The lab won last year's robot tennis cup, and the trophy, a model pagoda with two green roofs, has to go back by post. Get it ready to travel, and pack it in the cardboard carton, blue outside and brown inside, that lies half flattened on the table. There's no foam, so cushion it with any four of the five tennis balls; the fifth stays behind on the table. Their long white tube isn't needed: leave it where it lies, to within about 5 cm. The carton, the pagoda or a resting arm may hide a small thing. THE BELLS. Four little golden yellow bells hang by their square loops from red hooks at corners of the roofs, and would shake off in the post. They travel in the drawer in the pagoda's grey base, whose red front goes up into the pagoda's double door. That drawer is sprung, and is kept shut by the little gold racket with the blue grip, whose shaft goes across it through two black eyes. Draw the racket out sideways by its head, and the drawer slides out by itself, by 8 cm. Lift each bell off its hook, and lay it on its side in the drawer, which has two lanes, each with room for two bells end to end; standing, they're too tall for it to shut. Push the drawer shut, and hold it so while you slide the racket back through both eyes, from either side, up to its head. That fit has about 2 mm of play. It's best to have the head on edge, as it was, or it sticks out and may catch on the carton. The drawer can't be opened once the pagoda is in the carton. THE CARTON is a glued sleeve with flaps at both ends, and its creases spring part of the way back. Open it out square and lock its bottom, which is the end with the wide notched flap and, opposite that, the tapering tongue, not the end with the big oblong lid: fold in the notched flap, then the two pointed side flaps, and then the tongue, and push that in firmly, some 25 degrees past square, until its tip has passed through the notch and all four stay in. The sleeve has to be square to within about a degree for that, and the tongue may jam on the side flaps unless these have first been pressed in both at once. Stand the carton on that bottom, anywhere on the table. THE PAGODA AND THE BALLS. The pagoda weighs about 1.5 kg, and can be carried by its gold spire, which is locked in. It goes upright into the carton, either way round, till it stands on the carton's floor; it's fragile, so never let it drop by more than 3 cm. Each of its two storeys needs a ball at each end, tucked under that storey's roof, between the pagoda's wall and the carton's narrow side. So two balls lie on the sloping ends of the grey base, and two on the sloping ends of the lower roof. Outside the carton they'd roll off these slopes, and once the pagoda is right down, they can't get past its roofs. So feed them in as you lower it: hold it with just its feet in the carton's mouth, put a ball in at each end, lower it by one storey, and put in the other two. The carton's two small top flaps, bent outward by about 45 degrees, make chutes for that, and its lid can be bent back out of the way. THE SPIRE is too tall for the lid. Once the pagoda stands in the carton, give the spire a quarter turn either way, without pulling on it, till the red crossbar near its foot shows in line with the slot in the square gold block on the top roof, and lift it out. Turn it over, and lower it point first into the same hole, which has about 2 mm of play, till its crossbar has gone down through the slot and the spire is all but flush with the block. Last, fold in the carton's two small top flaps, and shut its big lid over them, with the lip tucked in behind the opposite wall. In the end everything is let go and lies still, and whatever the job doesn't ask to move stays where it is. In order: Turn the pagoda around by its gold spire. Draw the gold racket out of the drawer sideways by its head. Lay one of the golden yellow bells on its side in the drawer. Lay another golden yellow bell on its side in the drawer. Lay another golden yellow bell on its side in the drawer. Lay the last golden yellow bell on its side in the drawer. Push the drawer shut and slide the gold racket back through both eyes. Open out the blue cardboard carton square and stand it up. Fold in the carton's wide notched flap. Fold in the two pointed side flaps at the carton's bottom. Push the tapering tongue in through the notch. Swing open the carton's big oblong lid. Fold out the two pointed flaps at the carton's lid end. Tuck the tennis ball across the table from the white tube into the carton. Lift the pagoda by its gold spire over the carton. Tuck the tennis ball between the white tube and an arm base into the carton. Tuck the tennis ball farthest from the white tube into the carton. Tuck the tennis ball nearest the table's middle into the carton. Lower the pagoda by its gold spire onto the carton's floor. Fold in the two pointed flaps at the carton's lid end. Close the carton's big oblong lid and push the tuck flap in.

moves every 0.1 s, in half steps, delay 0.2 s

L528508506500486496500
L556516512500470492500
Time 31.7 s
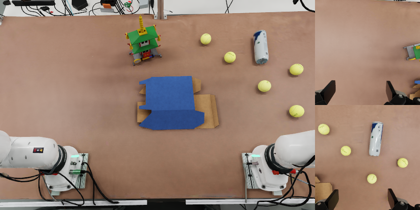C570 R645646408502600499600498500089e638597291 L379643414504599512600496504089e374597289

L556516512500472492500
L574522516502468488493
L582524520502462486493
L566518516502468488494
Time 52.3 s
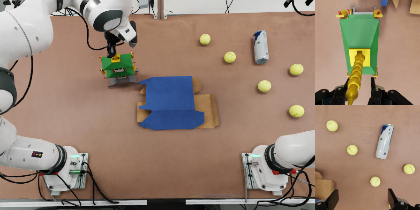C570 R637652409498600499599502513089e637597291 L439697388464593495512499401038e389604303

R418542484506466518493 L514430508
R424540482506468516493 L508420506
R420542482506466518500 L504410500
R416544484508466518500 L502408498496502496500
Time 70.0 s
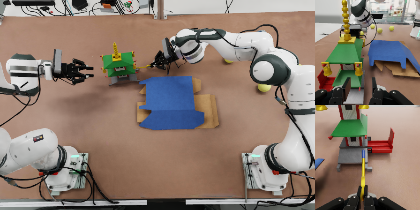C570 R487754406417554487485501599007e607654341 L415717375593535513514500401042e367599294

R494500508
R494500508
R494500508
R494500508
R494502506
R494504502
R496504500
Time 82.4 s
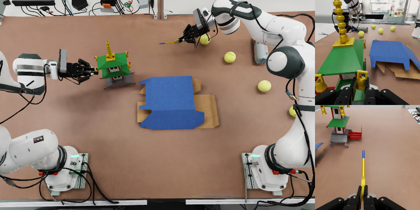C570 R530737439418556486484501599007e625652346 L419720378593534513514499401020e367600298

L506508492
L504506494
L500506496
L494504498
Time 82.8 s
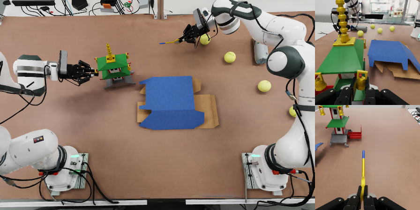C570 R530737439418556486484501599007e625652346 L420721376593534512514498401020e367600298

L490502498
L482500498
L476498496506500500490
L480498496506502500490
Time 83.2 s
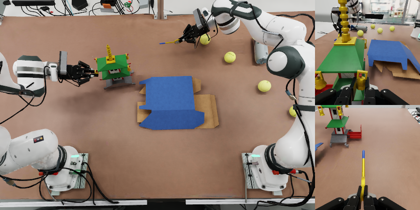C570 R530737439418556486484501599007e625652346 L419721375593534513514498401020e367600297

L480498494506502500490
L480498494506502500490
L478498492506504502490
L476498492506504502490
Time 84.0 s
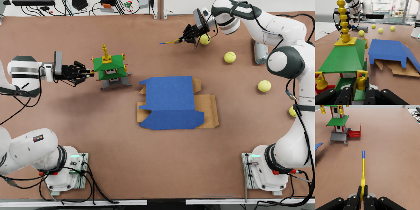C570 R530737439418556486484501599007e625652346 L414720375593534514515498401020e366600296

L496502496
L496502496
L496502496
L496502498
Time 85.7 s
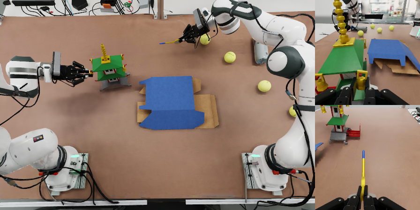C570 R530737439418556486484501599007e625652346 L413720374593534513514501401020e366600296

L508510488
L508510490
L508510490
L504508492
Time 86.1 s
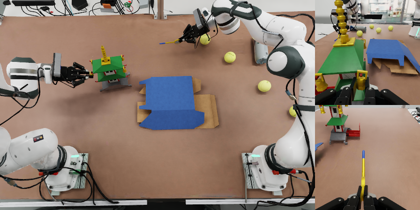C570 R530737439418556486484501599007e625652346 L413720373593534513513501401020e366600296

L500506494
L494504496
L488504498
L480500498
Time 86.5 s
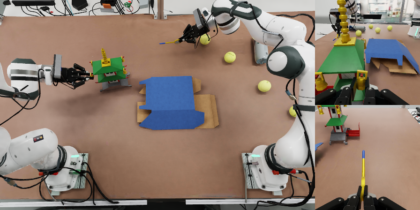C570 R530737439418556486484501599007e625652346 L413721371593534512513500401020e366600296

L476498498
L478496496
L478496496
L478494496
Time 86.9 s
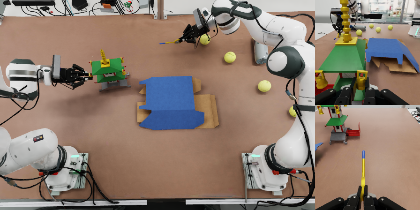C570 R530737439418556486484501599007e625652346 L412721371593534513513500401020e365600296

L476494496
L474492496
L474492498
L478492500
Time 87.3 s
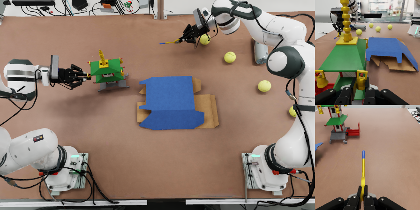C570 R530737439418556486484501599007e625652346 L410721370593534513513501401020e365599295

L484492500
L490496500
L494494502
L494494502
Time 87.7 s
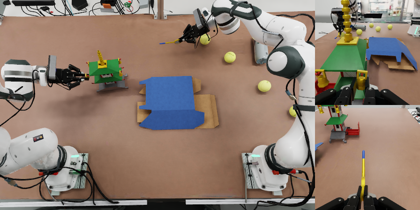C570 R530737439418556486484501599007e625652346 L407721370593534513513501401020e364599295

L494494502
L494494502
L496496502
L498496500
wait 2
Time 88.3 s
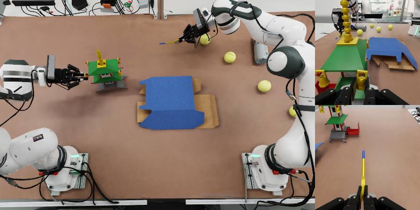C570 R530737439418556486484501599007e625652346 L406720370593534513514501401020e364599294

L504502500
L506510500
L506518500
L506518500
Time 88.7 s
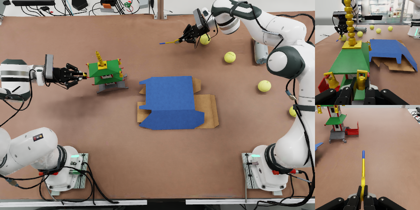C570 R530737439418556486484501599007e625652346 L406718370593533514514502401020e365599293

L504518500
L502518500
L500518500
L500516500
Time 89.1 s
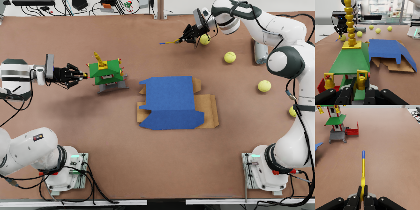C570 R530737439418556486484501599007e625652346 L406718370593533513513501401020e365599293

L498514502
L498512502
L496508504
L496506504
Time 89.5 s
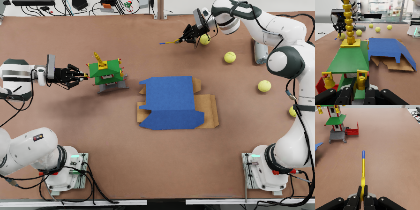C570 R530737439418556486484501599007e625652346 L407719370593534513513501401020e365599293

L498504504
L498500506
L496498506
L496498506
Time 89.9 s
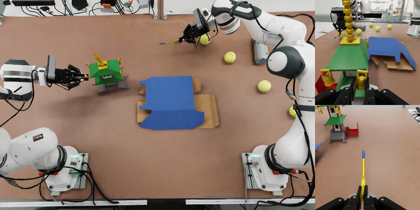C570 R530737439418556486484501599007e625652346 L407721369593535512513500401020e365599294

L498496506
L500496506
L500496506
L502498504
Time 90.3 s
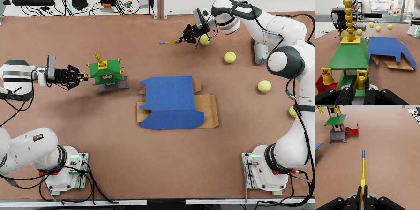C570 R530737439418556486484501599007e625652346 L406721370593535513514500401020e364599294

L502498504
hold
hold
hold
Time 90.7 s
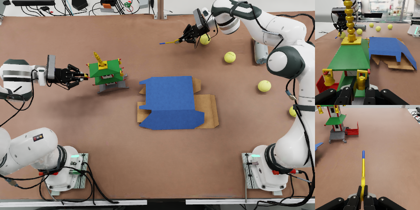C570 R530737439418556486484501599007e625652346 L406720370593535513514500401020e364599294

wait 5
L484484496
L468470494
L470432496490502500490
L478398496480506502490
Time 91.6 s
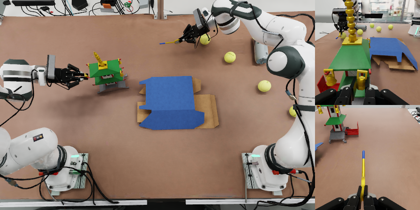C570 R530737439418556486484501599007e625652346 L406720371593534514514501401019e364599294

L490366496466510508490
L500344498456512514490
L504346502450514522490
L508356504446514526490
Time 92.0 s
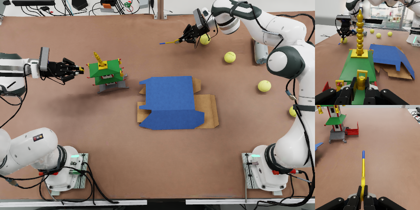C570 R530737439418556486484501599007e625652346 L404708374594531510513492401019e366598291

L508380510446512528490
L506400516444512528490
L500424520444510530490
L494438526444510532490
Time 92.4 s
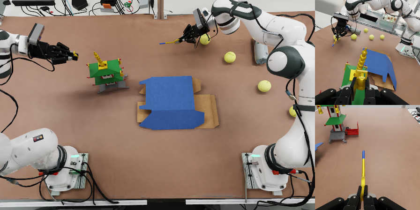C570 R530737439418556486484501599007e625652346 L406686378592538497510470405019e370596283

L492456534446508534490
L488468540446508534490
L488482546446506536490
L486490548446504538490
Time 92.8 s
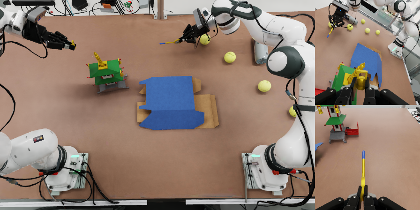C570 R530737439418556486484501599007e625652346 L407674383587546485512449415019e370597286

L486500548448502540490
L484506548450502542490
L484514546454500546490
L484520546456498548490
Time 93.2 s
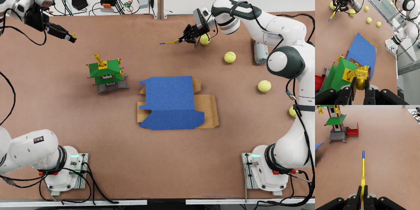C570 R530737439418556486484501599007e625652346 L408672389580553472520432430019e367600297

L484526544458496550490
L486530542460494550490
L486536540462492552490
L486542538466490554490
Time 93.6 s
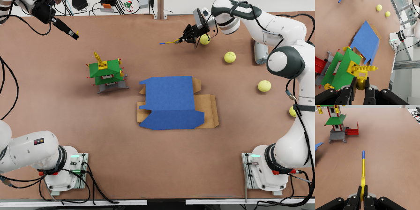C570 R530737439418556486484501599007e625652346 L408676396570560461534424445019e365605308

L486548534468488554490
L486552532472486556490
L488558528474484556490
L488562526478484558490
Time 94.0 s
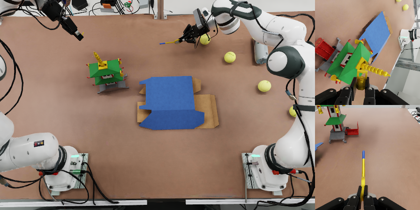C570 R530737439418556486484501599007e625652346 L409684400559566454553425460019e366611318

L490568524482480560490
L492572524486478560490
L494578520490476560490
L496582516494474560490
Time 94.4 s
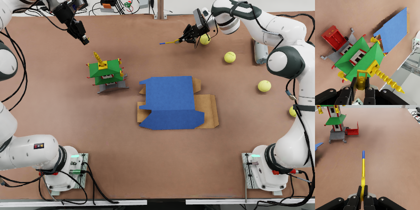C570 R530737439418556486484501599007e625652346 L411695402546572448572435474019e370616324

L498584510496474558490
L500586504500472556490
L492564500502478546490
L492562494504478544490
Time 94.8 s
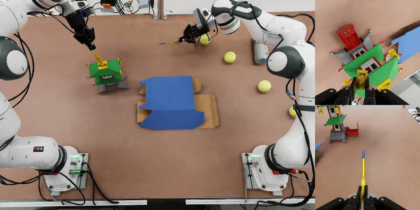C570 R530737439418556486484501599007e625652346 L415708403534578448588454487019e375619327

L490564490506476544490
L488554492506478540490
L494560484508478540490
L496560482510478540490
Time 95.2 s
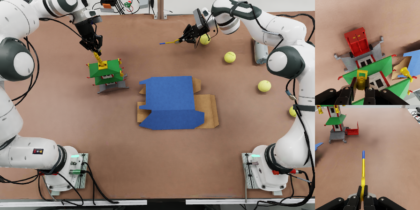C570 R530737439418556486484501599007e625652346 L418720402525583449595469497019e379620328

L496558482510478540490
L490534486510484530490
L486524490510486526490
L482518494510486524490
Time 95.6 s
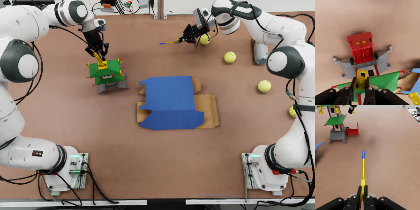C570 R530737439418556486484501599007e625652346 L422731399518586452598483506019e382620328

L480516494510486524490
L482514494510488524490
L484510494510490522490
L484504496510492520490
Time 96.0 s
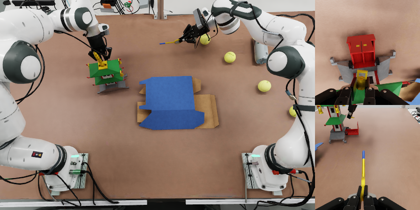C570 R530737439418556486484501599007e625652346 L423737397515587453599489512019e384620327

L482502498510492518490
L480500500510492518490
L480500500510492518490
L480498500510494518490
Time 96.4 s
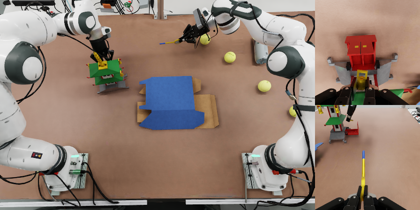C570 R530737439418556486484501599007e625652346 L425740395513588455599493515019e386620327

L478494502510496516490
L478488504510496514490
L476486506510498512490
L474484508510498512490
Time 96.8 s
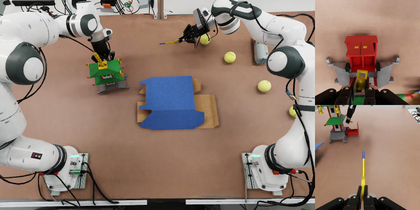C570 R530737439418556486484501599007e625652346 L425742394511589455599496517019e387620327

L474482508510498512490
L480480504508498510490
L486480498504498506490
L492486496
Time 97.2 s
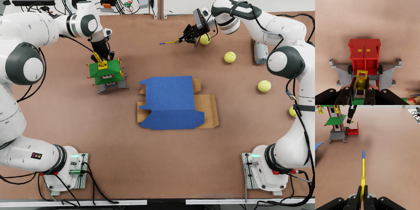C570 R530737439418556486484501599007e625652346 L424742396508590458598499517019e387620326

L496494496
hold
L500506500
L502508502
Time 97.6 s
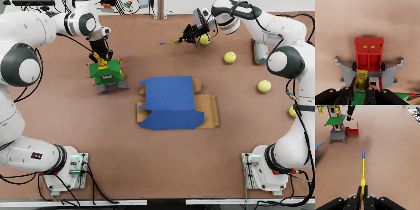C570 R530737439418556486484501599007e625652346 L422739395507591459598501518019e386617324

L502506504
L502504504
L502504504
L502504504
L502504504
L502504504
L504520500
L506536494
L506548490
L508550486
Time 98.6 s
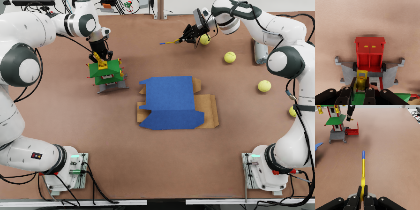C570 R530737439418556486484501599007e625652346 L422741395507591459598501518019e386618324

L508542484
L510532486
L508524488
L508516492
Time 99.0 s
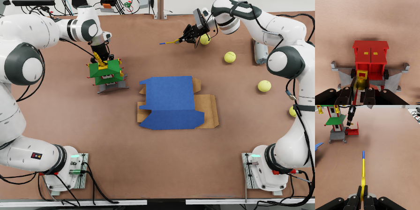C570 R530737439418556486484501599007e625652346 L422747394507591459598501519019e387620326

L508514492
L508516492
L508518492
L508520490
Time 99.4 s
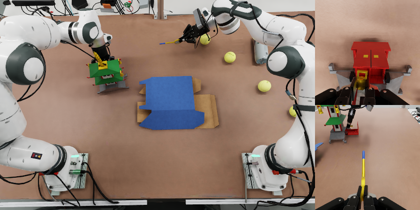C570 R530737439418556486484501599007e625652346 L422750393507591459598501519019e387620327

L508516492
L508510494
L508506494
L508502496
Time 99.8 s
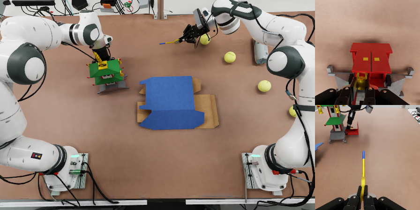C570 R530737439418556486484501599007e625652346 L422752392507591459598501519019e387621328

L508502496
L508502496
L508502496502502498514
L506502496
L502502496
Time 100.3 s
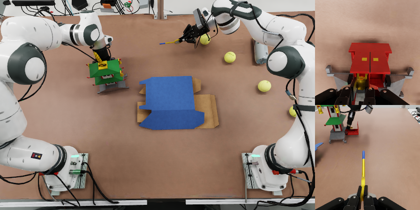C570 R530737439418556486484501599007e625652346 L423753392507591459598501518019e387621328

L500498496500502498496
L494498496500500500490
L494498498500500498491
L494496498
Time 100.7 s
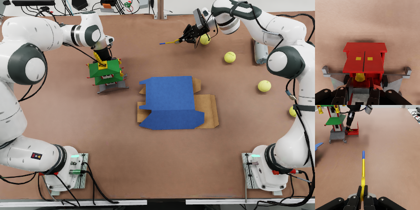C570 R530737439418556486484501599007e625652346 L424753392507591460598501518027e387621328

L494496498
L496494500
L500494500
L500494500
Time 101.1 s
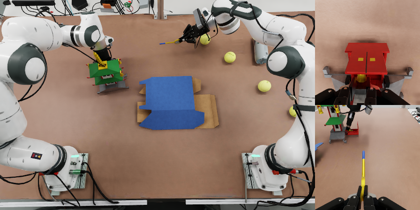C570 R530737439418556486484501599007e625652346 L423754392507591459598500518023e387621328

L500494498
L500494498
L500496498
L502496498
L504498498
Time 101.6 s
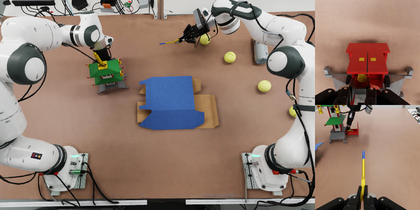C570 R530737439418556486484501599007e625652346 L423753392507591460598500517023e387621327

L504500498
L504500498
hold
hold
